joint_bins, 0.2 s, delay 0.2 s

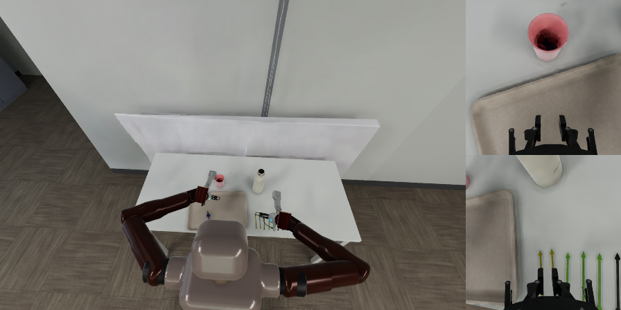R joints 44 72 -66 -123 121 21 -43, 385 -190 72, 46 29 -84, 3 -95 -32, 13. L joints -75 45 88 -106 -128 31 63, 471 125 88, 44 -10 -89, -22 -98 0, 28. Camera -118 -35 1232, 63 4 -77, 7 -100 1

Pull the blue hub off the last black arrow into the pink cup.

117 118 120 117 99 101 119 46 133 137 131 113 130 120 131 103
